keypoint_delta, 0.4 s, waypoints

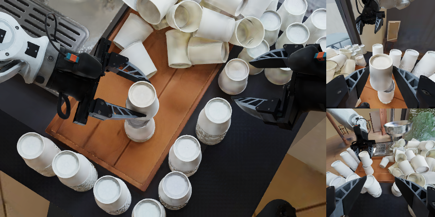R 141 771 263, -77 57 27, 42 15 89, 70. L -38 820 252, 88 41 -24, -27 1 -96, 49. Camera 959, 0 96 28, 100 0 0

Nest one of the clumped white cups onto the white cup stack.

R500500500498499496502500504 L494505494502498504500497495
